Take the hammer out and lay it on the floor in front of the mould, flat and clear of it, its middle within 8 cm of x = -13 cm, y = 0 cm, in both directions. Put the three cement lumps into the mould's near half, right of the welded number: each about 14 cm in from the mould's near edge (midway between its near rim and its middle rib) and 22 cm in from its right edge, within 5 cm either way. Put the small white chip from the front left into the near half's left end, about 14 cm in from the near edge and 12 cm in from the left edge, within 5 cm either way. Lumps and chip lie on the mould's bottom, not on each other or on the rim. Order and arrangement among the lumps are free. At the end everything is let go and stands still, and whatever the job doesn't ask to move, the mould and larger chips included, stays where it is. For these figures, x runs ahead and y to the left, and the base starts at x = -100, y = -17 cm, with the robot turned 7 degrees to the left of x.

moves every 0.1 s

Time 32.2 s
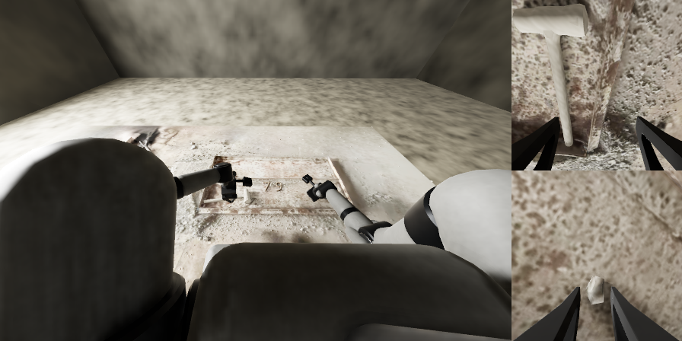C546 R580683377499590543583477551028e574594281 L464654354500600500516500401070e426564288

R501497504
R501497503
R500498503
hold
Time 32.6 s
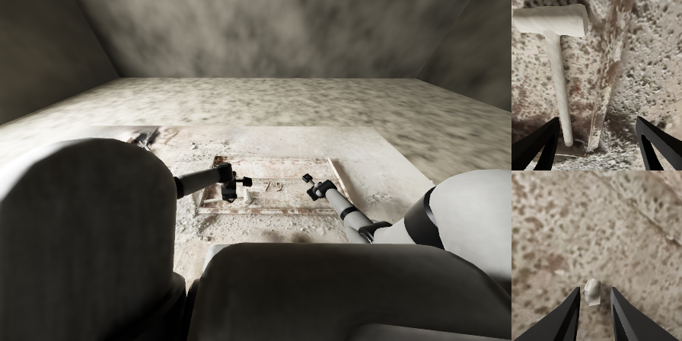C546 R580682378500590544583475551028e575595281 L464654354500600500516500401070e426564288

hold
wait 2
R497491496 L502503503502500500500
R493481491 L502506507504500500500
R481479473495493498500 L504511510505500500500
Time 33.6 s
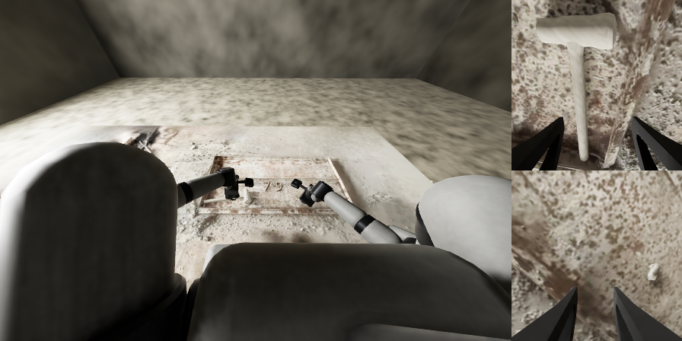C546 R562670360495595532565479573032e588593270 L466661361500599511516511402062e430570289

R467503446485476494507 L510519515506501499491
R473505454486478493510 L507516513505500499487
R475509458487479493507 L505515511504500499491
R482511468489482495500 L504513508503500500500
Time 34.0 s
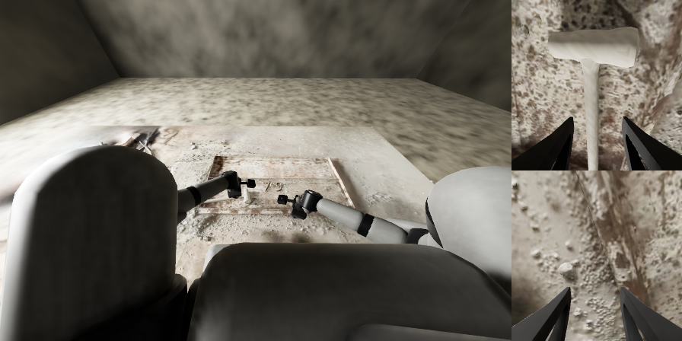C546 R547672340496599512534490593045e592585273 L468668367501598517516517403044e436576290

R489514476490486495500 L504512507503500500500
R494513487493490497500 L504510505
R492510493495493499500 L502508503
R496507495496496499500 L501504502
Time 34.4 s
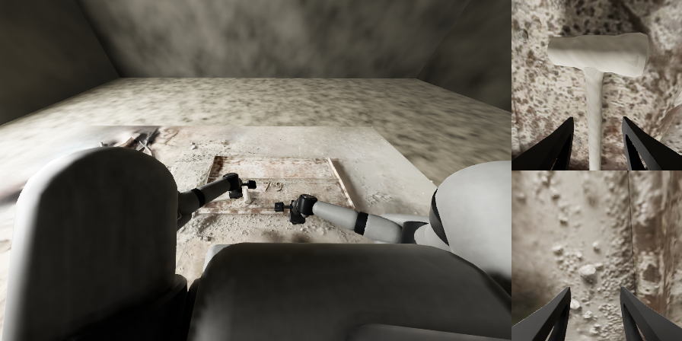C546 R545677334501600502519498598045e590583277 L469671368500598519516519403044e438578290

R499504494497499500500 L501501502
R499502496 L501501502
R500502496 L501501502
R500503495
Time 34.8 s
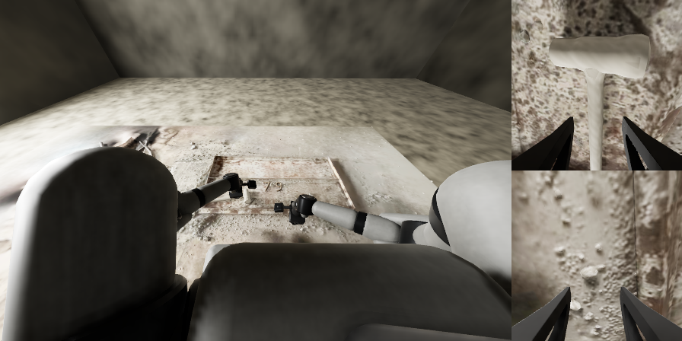C546 R545678334501600501518499598045e590583278 L469671369501598520516520403044e439578290

R500503494
R500502496
R500502498
R500501499
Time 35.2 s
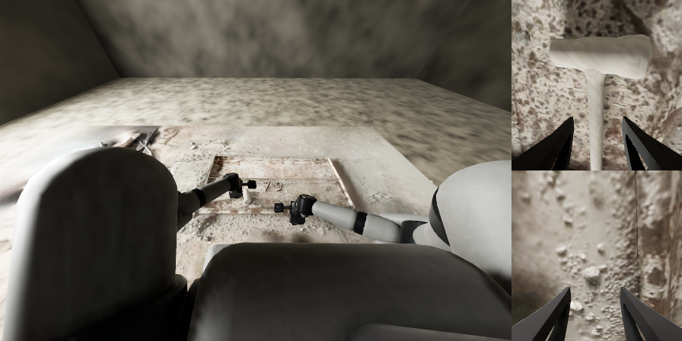C546 R545678333501600500518499598045e590583277 L469671369501598520516520403044e439578290

R500501499
R499501499500508500492 L500504501501500500500
R499501498500516500493 L500507503
R497502498500524500500 L501511501
R494502499501528500500 L502511502
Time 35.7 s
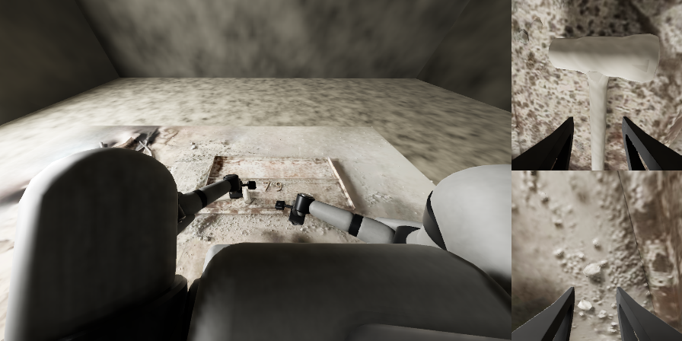C546 R546678333501600499543500590038e587588275 L469674370500598521516521403044e441580290

R493503498500529500500 L502511502
R493504496500528501500 L502510502
R494504496500526501500 L502509501
R495505495500524500500 L502508501
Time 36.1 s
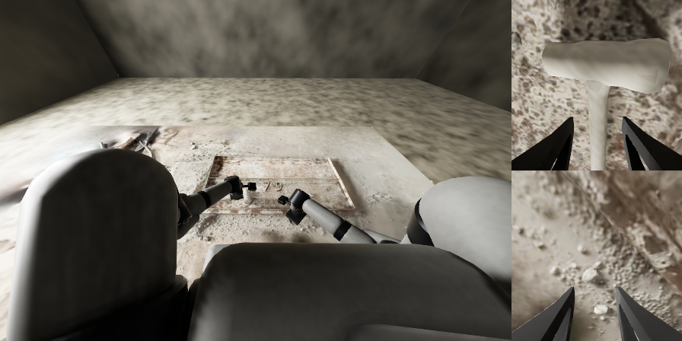C546 R545679333501600500574500567038e577599270 L469678371500598521516521403044e444581291

R494505495500522501500 L501508501
R494504496500520501500 L501507501
R497507498499515499500 L501506501
R497509498499511499500 L501506501
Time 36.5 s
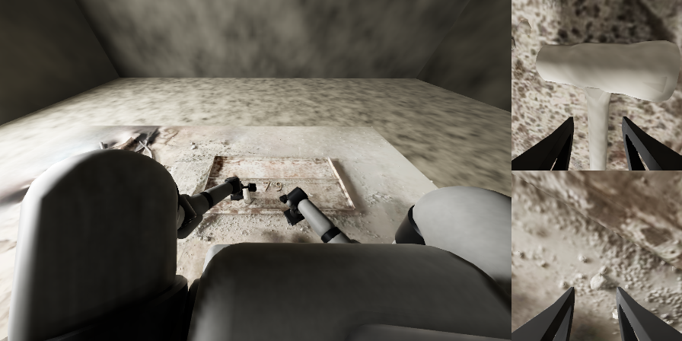C546 R543681333499600500588501547038e567605265 L469680371500598521516521403044e446582292

R500512497500506499500 L501505501
R502513496 L501504500
R501512498 L501503501
R502508501 L500503501
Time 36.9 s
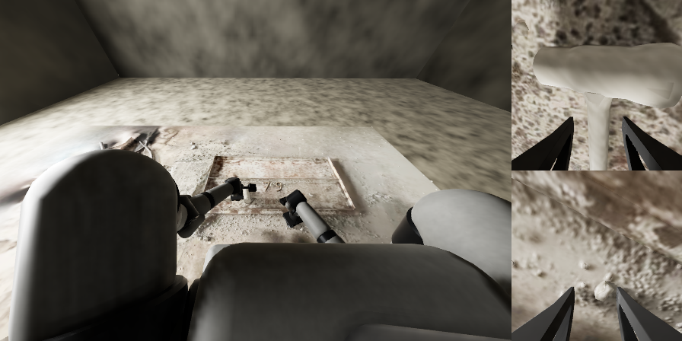C546 R542685331499600499590502544038e564607264 L469682372500598521516521403044e447583292

R502503502500500499461 L500502500501501500460
R503502500500500499461 L501501500501501500460
R502502499500500499477 L501501499500500500471
R502501500500500499485 L500501499500500500483
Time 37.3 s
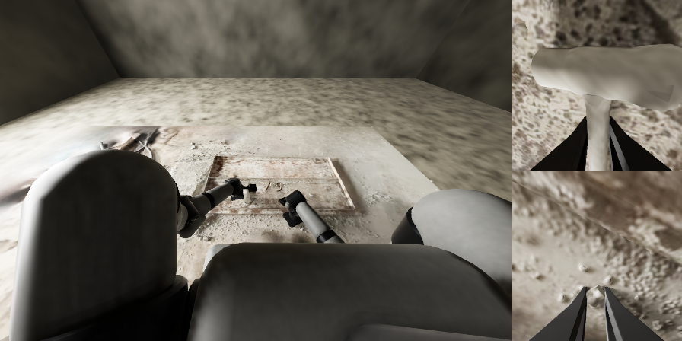C546 R542686331499600499590502544015e563607264 L470682372501598522516521404018e448583292

R501501501500500499485 L500501499500500500483
R502501500500501499485 L500501499500500500483
R502501500
R502501500 L499501499
R502501501
R502501500 L499501500
L499501500
R502501501
R502500501
hold
R504490503 L501493498
R506479505500499499490 L503484496
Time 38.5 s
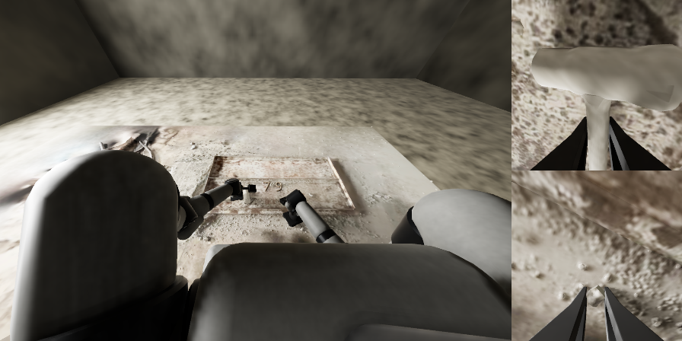C546 R543683332499600499590501543015e565605265 L469682369500598521516521403018e445583291

R512469522505488498490 L512475488500502500490
R522468533508478496490 L522468485501503500490
R531475540509473495490 L532468480502504500490
R535481543510472494490 L535472475502504500490
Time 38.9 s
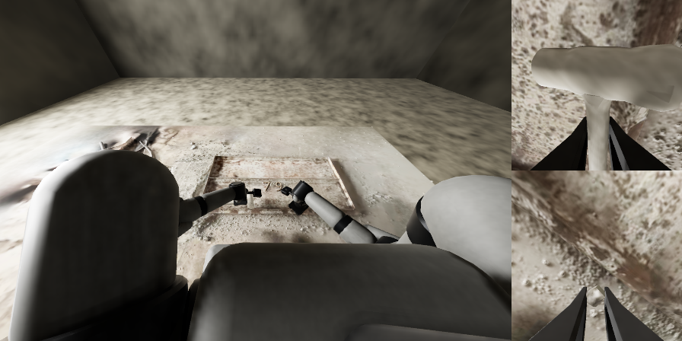C546 R551672346503599512573490568015e579596273 L477674357499598518512518402018e438581287

R534490541509472494490 L536480470502505500490
R534497538508472494490 L536485469503505500490
R532502536507473494490 L537491468503504500490
R531504535507474494490 L539495468502504500490
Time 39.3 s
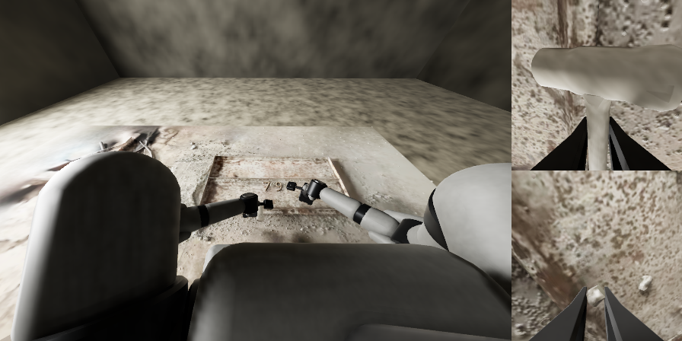C546 R563671363503596527539474588015e589585279 L490672340499598518506518402018e437582283

R525509529506477495490 L539500470502505499490
R521512523505480495490 L540502473503505499490
R514515518504485497490 L535506479503504499490
R511516515504488498490 L532510482503504498490
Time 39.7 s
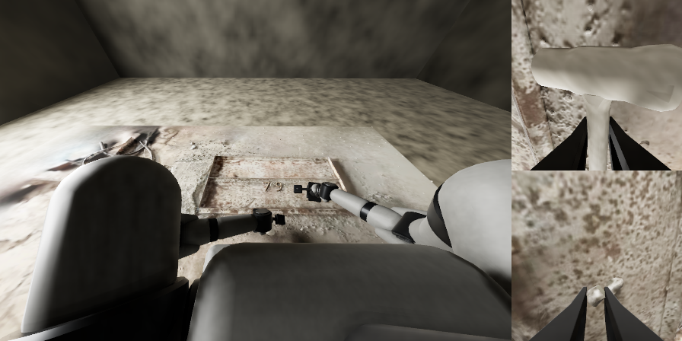C546 R574678371502594533513467593015e589582282 L502677325499598518500518402018e441587281

R500511512503493499490 L522512491503502499490
R497509507 L516514496
R495506505 L512510503
R496504503 L510505507503501499490
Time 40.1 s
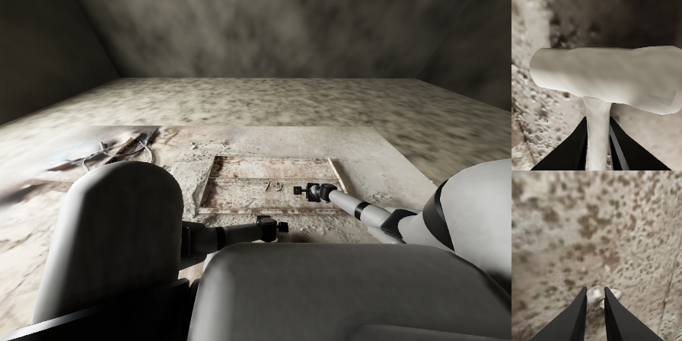C546 R574682373502594535510465593015e585584284 L505683322498598519500519402018e445591278

R498501503501499501514 L510501507502501498514
R498500502501499501513 L509498507502501498513
R500500500500500500511 L500500500500500500511 B500500500
R500500500 L500500500
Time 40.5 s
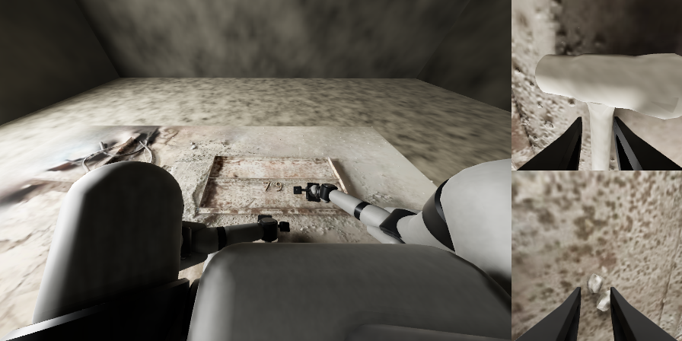C546 R574682373501593536510465593026e585584284 L505683322499598520499520402029e446592278

L498501501
L502500502
L504499502
L503499502
R499492498 L500487502
R498485496 L497476503
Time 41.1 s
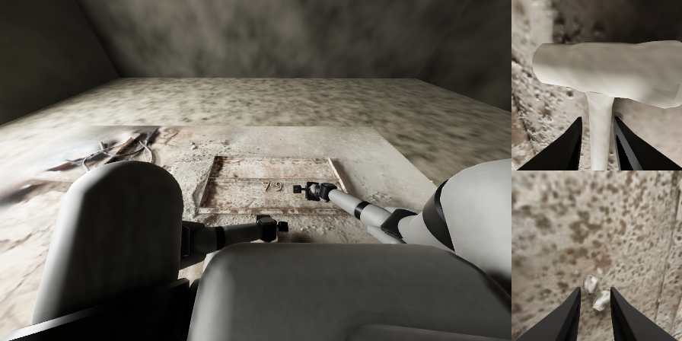C546 R572679374500593537510463593027e586583283 L504681322498598519499519402029e443590278

R493479482498500500500 L477467506500499499500
R496480468495502499500 L458465506499497499500
R491486456492502500500 L437475503497493501500
R489493448490503500500 L432483503497490500500
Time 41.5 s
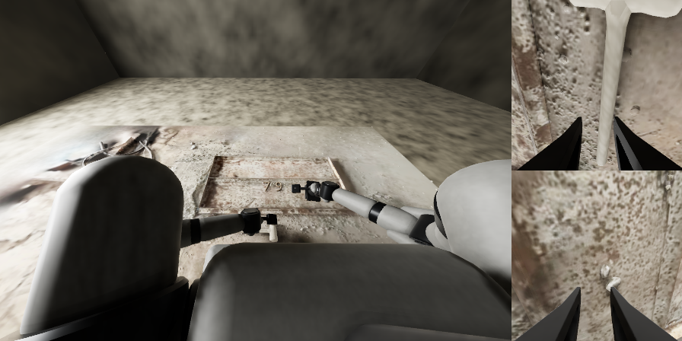C546 R567669363500595532512468594027e596578278 L487669324499599517506517402029e429580276

R486500443488503500506 L431492499496490500507
R485502444488503500506 L433498492495490499507
R484505447488503501506 L433505485494489499508
R484507449488503501500 L433508484494488499505
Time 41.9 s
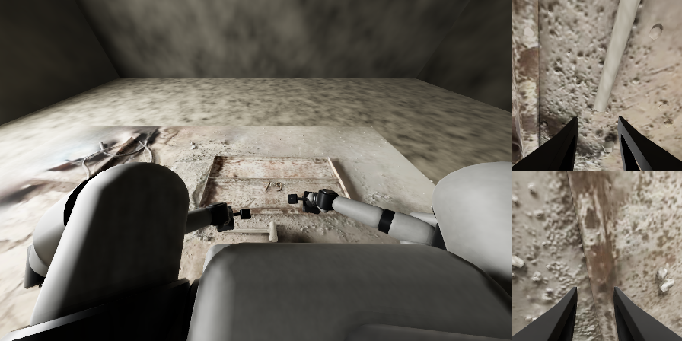C546 R560669343500598518516482597034e600576273 L459668322499599510522510403037e415570267

R487510454489504500500 L439512482494489498506
R487512459490503501500 L445514480495489498500
R490514467491502501500 L457516481496490499500
R491515472491502501500 L466518483496491500500
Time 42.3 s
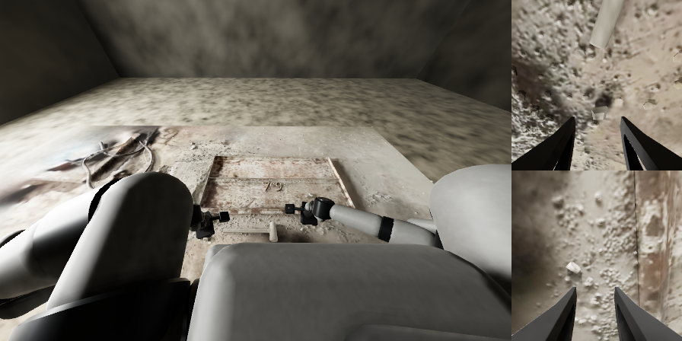C546 R556673330501600506520494598034e600578271 L439673315500600504536503407041e409564261

R494514482493502501500 L481517489497494499500
R496513488495502500500 L491515496498495499500
R496508492497501500500 L498508499499497499500
R497504494 L503503501
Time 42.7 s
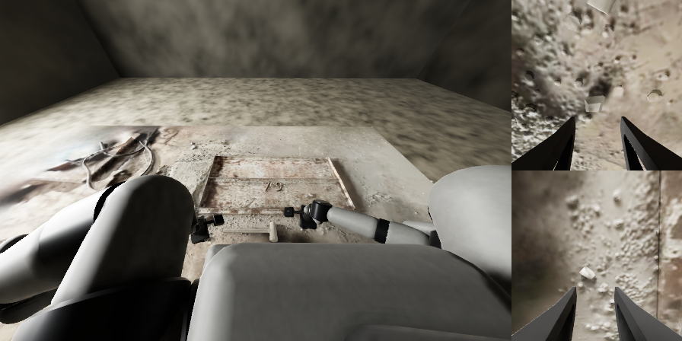C546 R556677327501600502521498598034e599579271 L435677313500600501542501409041e409565260

R499503495 L503501502
R499503494 L503500502
R499503494 L502500502
R499503495 L502500502
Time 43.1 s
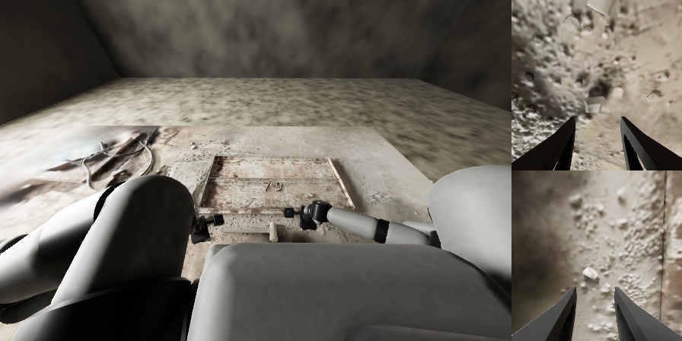C546 R556677326501600501522499598034e598580271 L435677313500600501542501409041e409565260

R499502498 L502500502
L502501501
hold
hold
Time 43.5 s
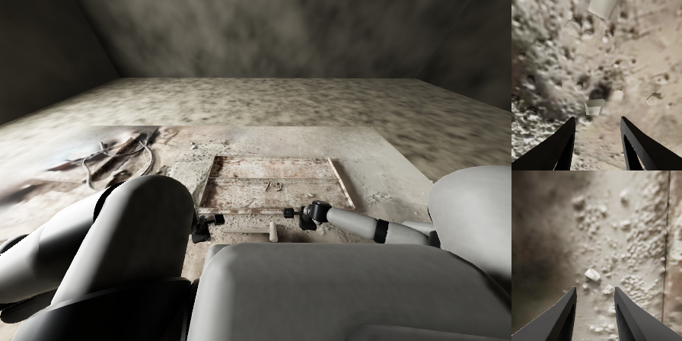C546 R555677326501600501522499598034e598579271 L436677313501600501542501409041e409566260

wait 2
R500501499500491500509 L497504501
R500501498499483500509 L495507501
R500501501500478501505 L496509501499500501500
R507500506502476499500 L498511499
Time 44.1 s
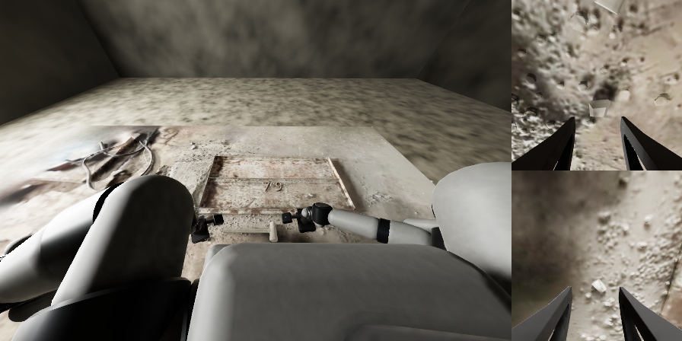C546 R553678324499600499497501600042e599577272 L434679314501600501542500409041e410567260

R507502504501478499500 L501511499
R504503502500480500500 L500510499
R503506503501485500500 L500508499
R503509502500490499500 L499507500
